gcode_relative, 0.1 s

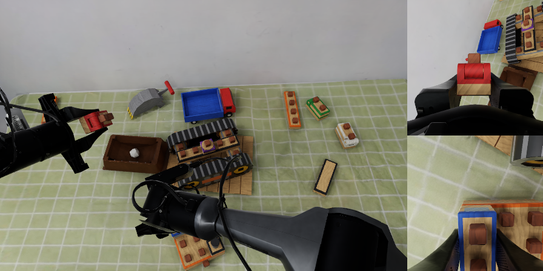R 206 98 56, 17 7 -98, 39 -92 1, 31. L 344 236 248, 72 -47 -51, -69 -35 -64, 31. Camera 13 -3 711, 54 5 -84, 1 -100 -5

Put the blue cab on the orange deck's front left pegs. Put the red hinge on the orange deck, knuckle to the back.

T1 G91 G1 X0.5 Y0.8 Z2.3 A0.3 B-0.2 C0.0 S17.0
T2 G91 G1 X0.0 Y0.0 Z0.0 A0.0 B0.0 C0.0 S17.4
